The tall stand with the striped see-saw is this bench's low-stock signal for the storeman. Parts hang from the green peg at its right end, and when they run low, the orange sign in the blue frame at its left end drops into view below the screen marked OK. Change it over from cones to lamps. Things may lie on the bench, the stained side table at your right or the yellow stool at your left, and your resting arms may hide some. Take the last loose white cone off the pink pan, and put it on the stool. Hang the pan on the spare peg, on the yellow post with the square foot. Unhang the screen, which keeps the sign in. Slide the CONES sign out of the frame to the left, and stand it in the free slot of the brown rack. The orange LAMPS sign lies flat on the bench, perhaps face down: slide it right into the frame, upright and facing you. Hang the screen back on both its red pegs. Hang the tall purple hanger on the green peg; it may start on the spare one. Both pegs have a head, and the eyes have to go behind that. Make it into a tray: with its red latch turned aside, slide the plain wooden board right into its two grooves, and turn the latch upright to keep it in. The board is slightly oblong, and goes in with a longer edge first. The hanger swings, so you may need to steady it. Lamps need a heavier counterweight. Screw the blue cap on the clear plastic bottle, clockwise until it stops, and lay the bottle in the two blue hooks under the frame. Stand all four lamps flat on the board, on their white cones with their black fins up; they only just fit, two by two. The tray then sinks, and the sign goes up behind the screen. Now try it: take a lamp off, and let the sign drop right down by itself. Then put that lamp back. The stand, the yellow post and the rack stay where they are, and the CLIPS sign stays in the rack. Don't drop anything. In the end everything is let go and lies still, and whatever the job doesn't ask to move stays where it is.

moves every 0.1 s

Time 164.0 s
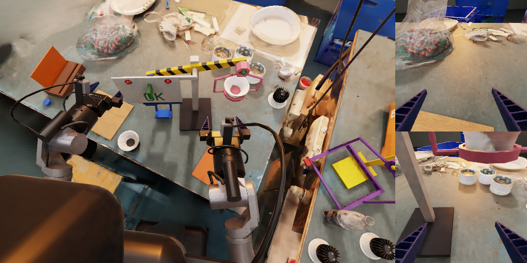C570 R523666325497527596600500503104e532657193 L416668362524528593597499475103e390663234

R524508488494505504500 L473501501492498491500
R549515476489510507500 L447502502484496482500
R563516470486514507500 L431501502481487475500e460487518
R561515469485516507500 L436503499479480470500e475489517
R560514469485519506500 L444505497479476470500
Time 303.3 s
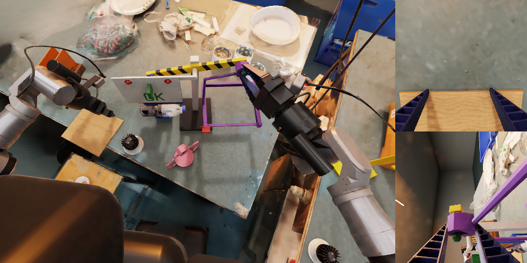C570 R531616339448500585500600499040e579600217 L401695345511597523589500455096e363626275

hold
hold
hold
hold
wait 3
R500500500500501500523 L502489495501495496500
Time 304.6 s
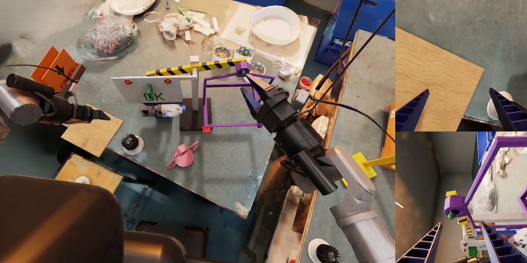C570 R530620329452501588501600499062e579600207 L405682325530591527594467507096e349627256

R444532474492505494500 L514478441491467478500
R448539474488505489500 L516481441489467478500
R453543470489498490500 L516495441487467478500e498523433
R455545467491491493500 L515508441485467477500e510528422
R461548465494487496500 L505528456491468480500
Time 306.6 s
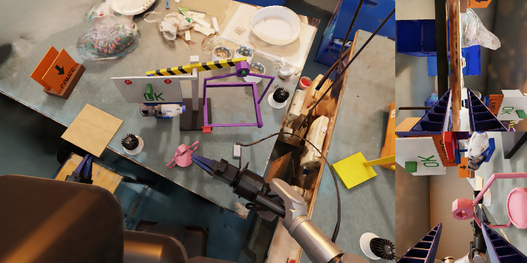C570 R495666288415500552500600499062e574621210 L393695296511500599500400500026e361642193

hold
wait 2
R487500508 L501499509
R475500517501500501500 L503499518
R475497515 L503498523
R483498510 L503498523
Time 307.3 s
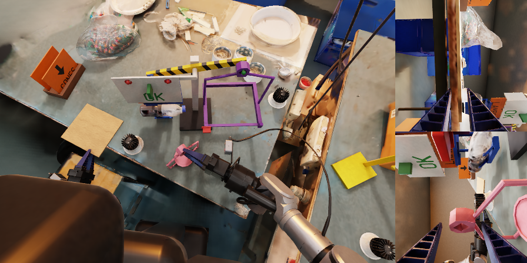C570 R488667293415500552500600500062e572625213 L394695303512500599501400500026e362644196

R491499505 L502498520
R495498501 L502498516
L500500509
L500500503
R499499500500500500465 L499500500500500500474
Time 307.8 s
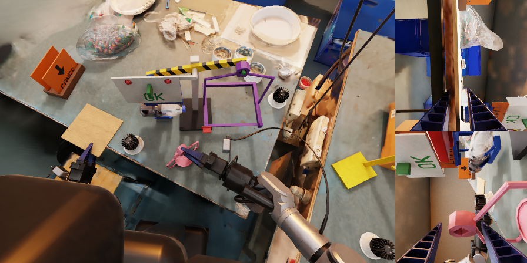C570 R487667294415500552500600500055e572626214 L395694308512500599501400499020e362646199

R499499500500500500465 L499500500500500500474
R499499500500499500478 L499500500500500500486
R500499500500499500489
R501499501500500500489
R501500501500500500489
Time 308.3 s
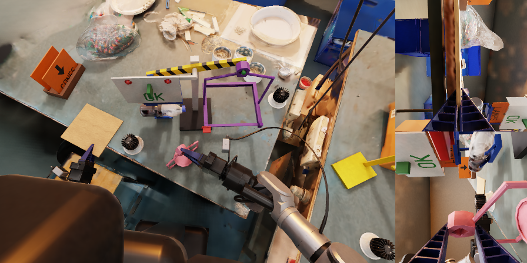C570 R486667294414500552500600500039e572625214 L395694308512500599500400500005e362646199

R500487501 L500493500
R500474500 L500486500
R500479500 L500486500
R499493499 L500490500
L500492500
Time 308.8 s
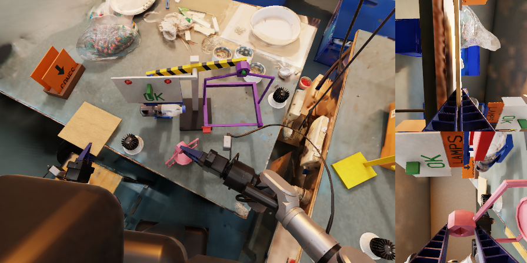C570 R486660294414500552500600500038e574621213 L395690308512500599500400500005e361644197

R500500500500500500490 L500492500
R500500500500500500490 L500494500
R500500500500500500490 L500497500
hold
hold
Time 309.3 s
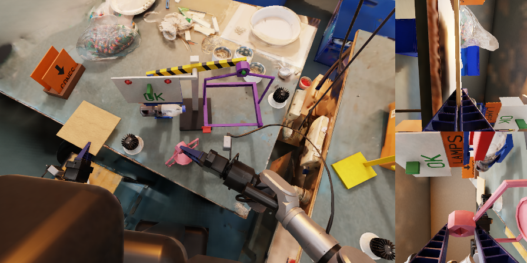C570 R486660294414500552500600500038e574620211 L395688308512500599500400500005e360643196

hold
R528496497500511500490
R556493493499522501490
R567495489498526500490
R566492489499526500490
R566490489499527501490
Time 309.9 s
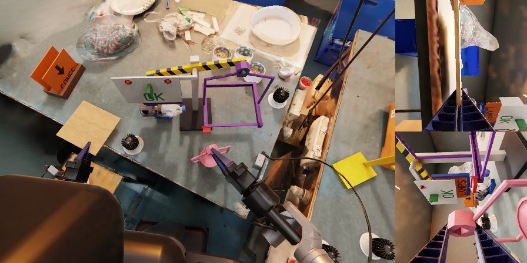C570 R515656291441500581499600500038e574610191 L395688308512500599500400500005e360643196

R566490488499527501490
R566489488500527500490
R567488488500527500490
R567487488500528500490
R567487488500528500490
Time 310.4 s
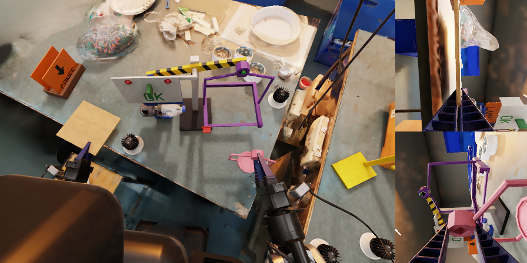C570 R550651286487500599498600500038e563604170 L395688308512500599500400500005e360643196

R566486488500528500490
R566486488500528500490
R565485487501527500490
R565484486501526499490
R565484484501525499490
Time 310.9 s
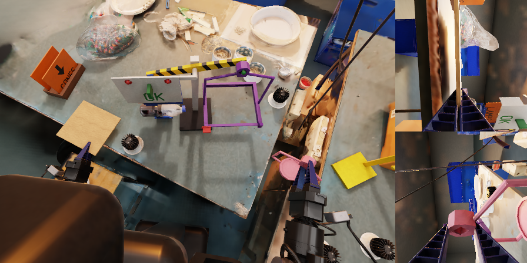C570 R584645278536501593498600500038e544614157 L395688308512500599500400500005e360643196

R564483484501525500490
R564483482501524500490
R563480482503522499490e429609564
R567482485503521500490e467582575
R570487488503520501490
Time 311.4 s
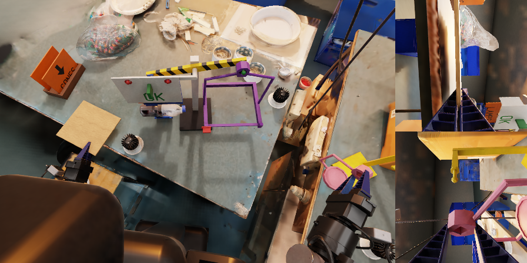C570 R617639270569501572499600500038e520650174 L395688308512500599500400500005e360643196

R546490498502510499490
R523497504502503500490
R509500503
R503499502e505498498
Re504497496
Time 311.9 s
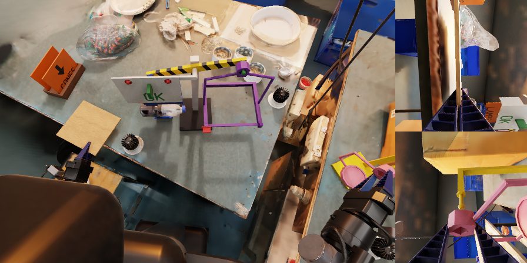C570 R627637271574500568499600502038e525654182 L395688308512500599500400500005e360643196

hold
hold
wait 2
R501500501
R503501501499500501490
R505501502
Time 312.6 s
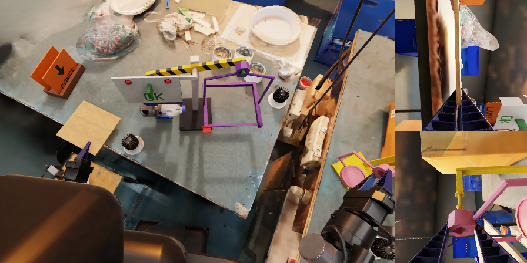C570 R627637271573501568498600501038e526654181 L395688308512500599500400500005e360643196

R507499502e510495497
R508499502e511494495
R507501503
R507502503
R507500503
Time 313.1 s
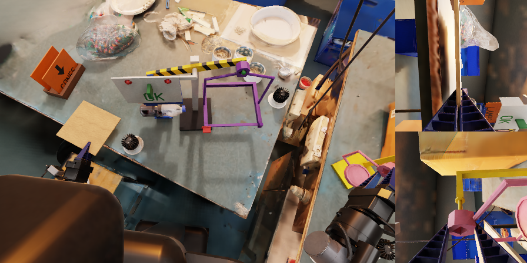C570 R631637272574501568498600500038e531652181 L395688308512500599500400500005e360643196

R506500503
R506499503
R507500504
R507499504
R507500503e509495499
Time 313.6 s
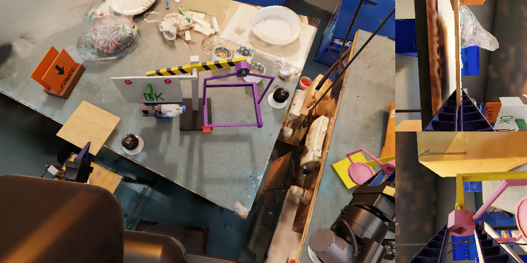C570 R634637274574501568498600501038e534652182 L395688308512500599500400500005e360643196

R507500503e509495498
R507501503
R507501503
R507500503
R506500503
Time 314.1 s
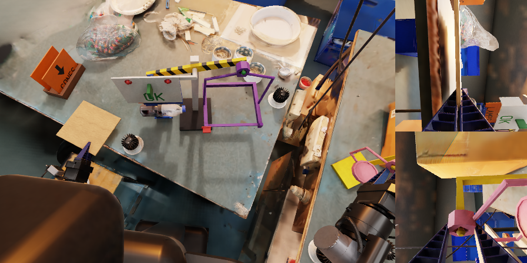C570 R638637275574501568498600500038e538650183 L395688308512500599500400500005e360643196

R503502502
R501505502
R500505501
R500502500
hold
